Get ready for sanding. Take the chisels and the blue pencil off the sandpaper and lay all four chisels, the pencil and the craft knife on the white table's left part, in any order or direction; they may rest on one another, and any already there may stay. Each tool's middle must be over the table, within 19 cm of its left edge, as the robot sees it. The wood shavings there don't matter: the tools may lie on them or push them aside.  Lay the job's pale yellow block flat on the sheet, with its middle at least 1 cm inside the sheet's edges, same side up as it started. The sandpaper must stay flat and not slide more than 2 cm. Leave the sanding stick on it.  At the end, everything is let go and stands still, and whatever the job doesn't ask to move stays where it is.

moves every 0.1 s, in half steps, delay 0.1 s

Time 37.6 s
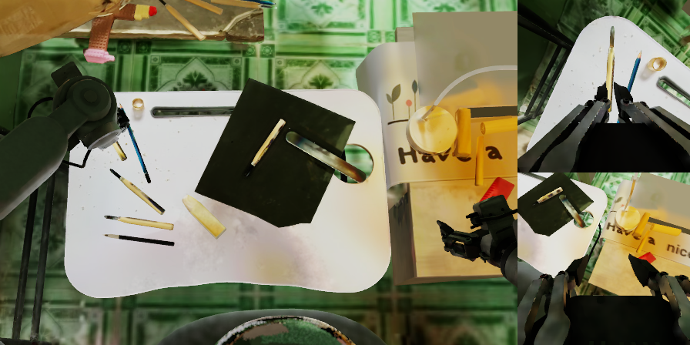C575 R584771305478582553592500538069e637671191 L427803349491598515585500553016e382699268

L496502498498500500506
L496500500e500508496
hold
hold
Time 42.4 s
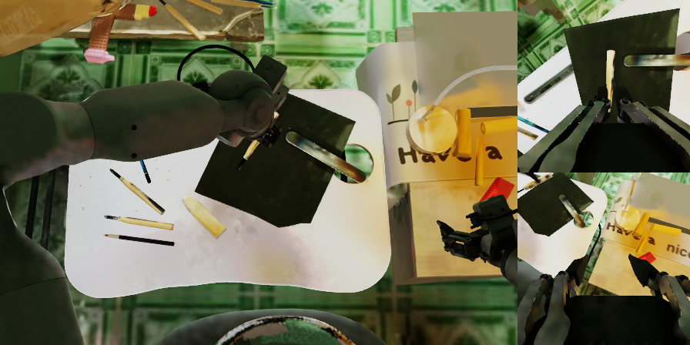C575 R584771305478582553592500538069e637671191 L500792345509598515583500445011e424668302

hold
hold
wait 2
L463500492500496500490
L428498485500492500490
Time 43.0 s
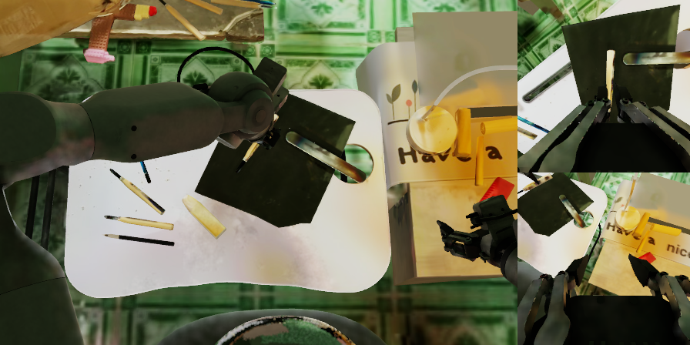C575 R584771305478582553592500538069e637671191 L499792345510598515583500445011e422667302

L388498477500486502490
L377496469500482500490e416468454
L367496466498480500490e411468444
L369496466498480500490
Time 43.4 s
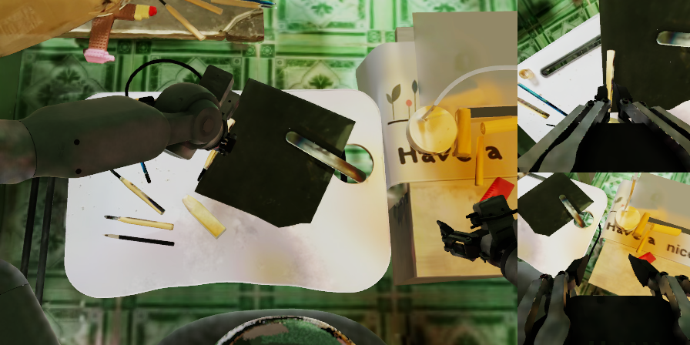C575 R584771305478582553592500538069e637671191 L477792341508598516589500455011e406663294

L371496467500478500490
L371496465500476500490
L369496468500476500490
L369498470500478500490
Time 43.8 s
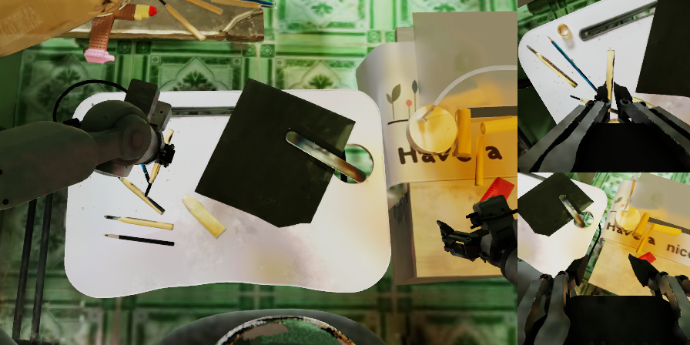C575 R584771305478582553592500538069e637671191 L450791335505598517595500470011e389661279

L371508469498480500490
L371518469498482500490
L407542479500486500490
L440564489500490500490
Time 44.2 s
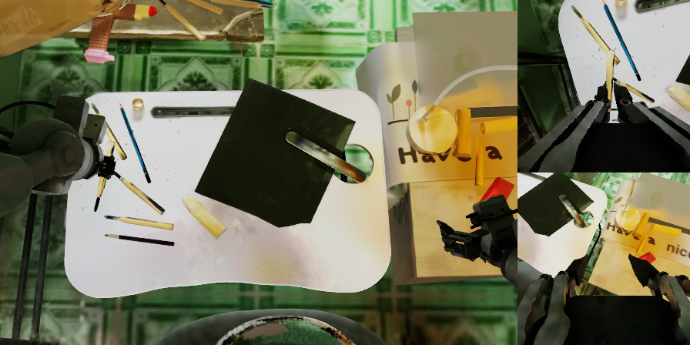C575 R584771305478582553592500538069e637671191 L425793329503598517599500483011e377662264

L475556493e511510523
L486540498e515502526
L496518502500500502516
L496508500500500502516
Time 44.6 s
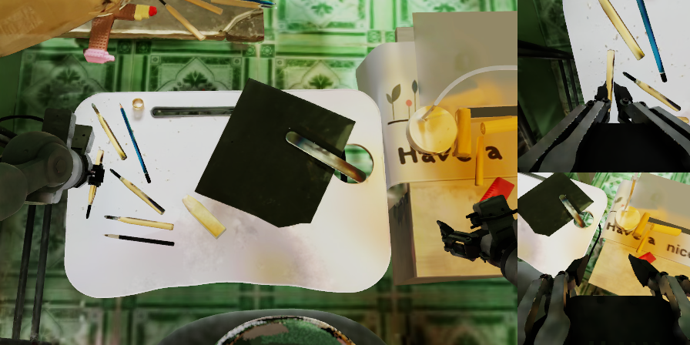C575 R584771305478582553592500538069e637671191 L420803328503598517599500486012e377664265

L498504498500500502514
L498502500500500500506e507492507
Le507492507
hold
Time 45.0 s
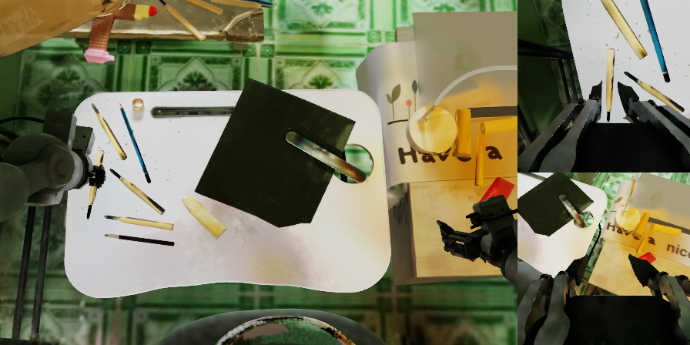C575 R584771305478582553592500538069e637671191 L420803328502598517599500486026e378664266

hold
hold
hold
hold
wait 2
